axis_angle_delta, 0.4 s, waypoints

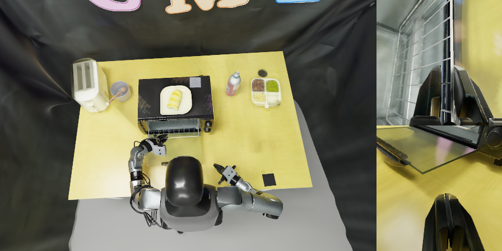R 158 -131 51, 66 70 -27, 73 -69 0, 0. L 302 111 80, 56 -70 -44, -64 -3 -77, 11. Camera -22 -5 1149, 34 0 -94, -2 -100 -1

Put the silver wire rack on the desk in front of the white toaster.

right position: 0.0 0.0 0.0
left position: -6.9 -0.2 0.0; rotation: 0.11 0.97 0.19 0.8; gripper: 0.0
